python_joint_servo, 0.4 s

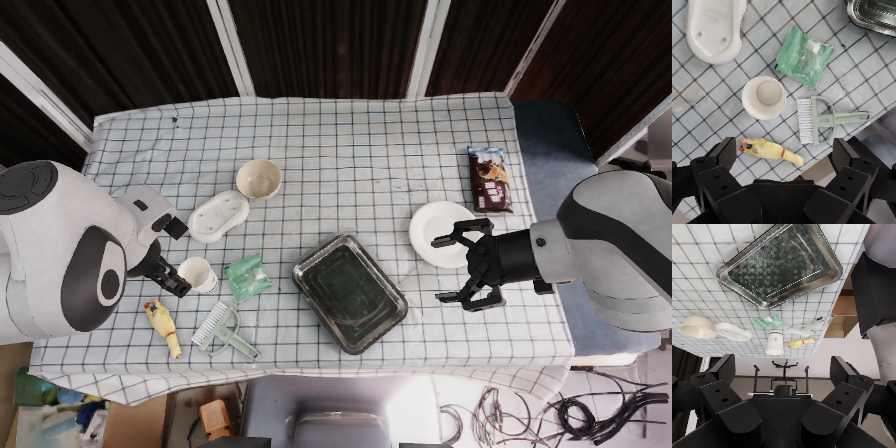R joints 14 -16 -28 -147 47 111 5, 397 -181 256, 0 79 -62, -100 0 -1, 85. L joints 13 -24 -6 -153 -3 130 1, 390 295 230, 2 0 -100, -60 -80 -2, 85. Camera 214 -24 861, 40 3 -92, 3 -100 -2
right.servo_j([0.247, -0.271, -0.495, -2.566, 0.814, 1.935, 0.091])
right.gripper.move(0.085)
left.servo_j([0.219, -0.417, -0.104, -2.662, -0.052, 2.266, 0.013])
left.gripper.move(0.085)

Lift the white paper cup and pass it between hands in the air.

right.servo_j([0.258, 0.163, -0.566, -2.387, 1.175, 1.557, -0.231])
left.servo_j([0.292, -0.226, -0.161, -2.606, -0.064, 2.382, -0.356])
